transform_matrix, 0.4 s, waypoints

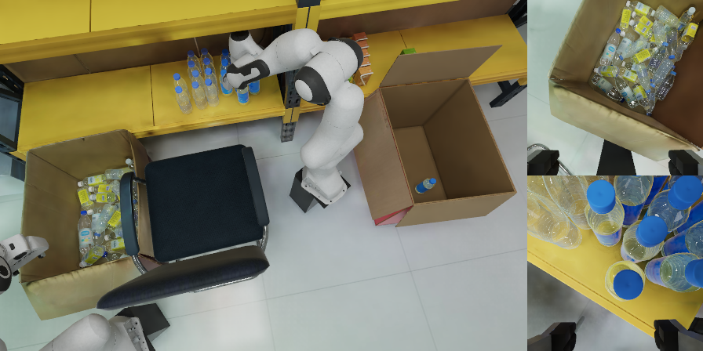R 512 -507 586, 4 0 -100, 6 -100 0, 57. L 325 534 689, -2 1 -100, -1 -100 -1, 78. Camera -223 -28 1734, 26 -22 -94, -63 -77 0
right matrix: 0.997 0.061 0.038 0.512 0.062 -0.998 0.000 -0.507 0.037 0.002 -0.999 0.586; gripper: 0.057
left matrix: 1.000 -0.014 -0.015 0.325 -0.014 -1.000 0.013 0.534 -0.016 -0.013 -1.000 0.689; gripper: 0.078

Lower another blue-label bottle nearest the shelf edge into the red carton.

right matrix: 0.998 0.043 0.046 0.539 0.043 -0.999 -0.001 -0.520 0.046 0.003 -0.999 0.581; gripper: 0.059
